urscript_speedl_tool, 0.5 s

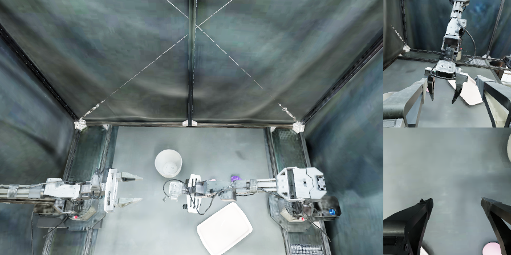R -2 1052 197, -42 91 3, 9 1 100, 67. L -167 851 187, 100 -2 7, 6 -13 -99, 67. Camera 1135, 2 89 46, 100 -2 0

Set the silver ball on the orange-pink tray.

speedl(in_tool([-0.096, 0.065, -0.042, -0.06, -0.34, 0.11]), a=5) # right
rq_move(1) # right
speedl(in_tool([0.000, 0.000, 0.000, 0.00, 0.00, 0.00]), a=5) # left
rq_move(0) # left
